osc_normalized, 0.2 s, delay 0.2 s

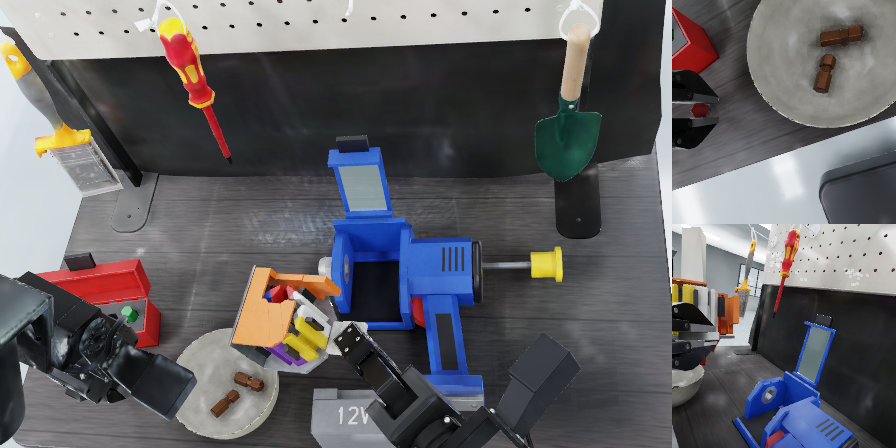R 429 -48 165, 72 67 -17, 1 -27 -96, 7. L 418 242 50, 6 14 -99, -94 34 0, 13. Camera 154 -200 856, 49 23 -84, 12 -97 -19

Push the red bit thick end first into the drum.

[0.000, 0.000, 0.000, 0.000, 0.000, 0.000, 1.00, -0.006, -0.023, -0.042, -0.071, 0.028, 0.000, 0.89]
